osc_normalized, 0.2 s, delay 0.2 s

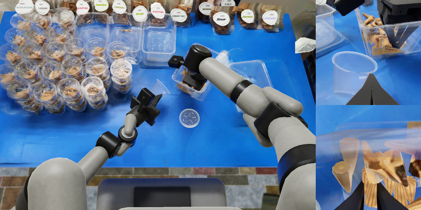R 491 -119 15, -6 3 -100, 83 -55 -7, 13. L 436 8 52, 72 -66 -22, -68 -73 -1, 0. Camera 42 36 869, 41 -2 -91, -2 -100 2

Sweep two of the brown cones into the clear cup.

[0.004, 0.000, 0.000, -0.009, -0.013, 0.002, 0.93, 0.000, 0.000, 0.000, 0.000, 0.000, 0.000, 1.00]
